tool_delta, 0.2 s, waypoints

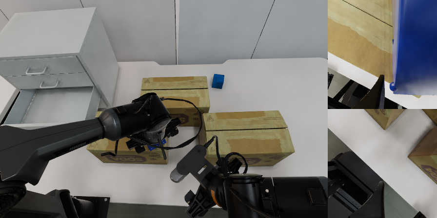R 68 496 87, -12 96 27, 74 -9 67, 80. L -67 523 220, -9 99 14, 89 2 46, 78. Camera 705, -6 84 53, 100 8 0

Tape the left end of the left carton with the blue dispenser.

R500500500500500500502 L497500500499500500503
